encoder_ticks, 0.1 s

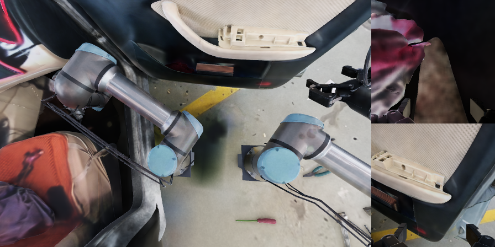R joints -35 4 -135 -95 62 -158, 251 -294 755, 73 22 -64, 33 -94 5, 87. L joints -34 -155 -86 15 95 -176, 555 833 309, 32 63 -71, 83 -55 -11, 88. Camera 24 6 1220, 20 18 -96, 3 -98 -18
1644,2089,514,964,2754,254,87,1665,285,1069,2223,3126,48,88

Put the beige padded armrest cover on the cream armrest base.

1644,2089,514,964,2754,254,87,1665,283,1072,2220,3126,49,88
